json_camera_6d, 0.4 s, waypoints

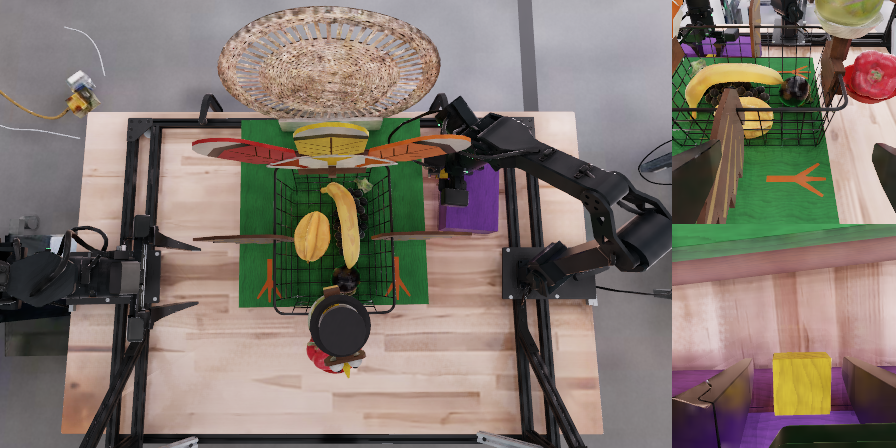R 244 -117 889, -17 12 98, 7 -99 14, 45. L -228 83 606, 88 6 47, 0 99 -12, 78. Camera 920, 1 -13 -99
{"right": {"position": [0.244, -0.117, 0.889], "rotation": [-0.983, -0.095, -0.159, 0.073, -0.988, 0.136], "gripper": 0.045}, "left": {"position": [-0.228, 0.083, 0.606], "rotation": [0.477, -0.110, -0.872, 0.004, 0.992, -0.123], "gripper": 0.078}}

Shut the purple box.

{"right": {"position": [0.248, -0.123, 0.856], "rotation": [-0.982, -0.095, -0.166, 0.073, -0.988, 0.134], "gripper": 0.046}, "left": {"position": [-0.228, 0.082, 0.606], "rotation": [0.477, -0.109, -0.872, 0.004, 0.993, -0.122], "gripper": 0.078}}
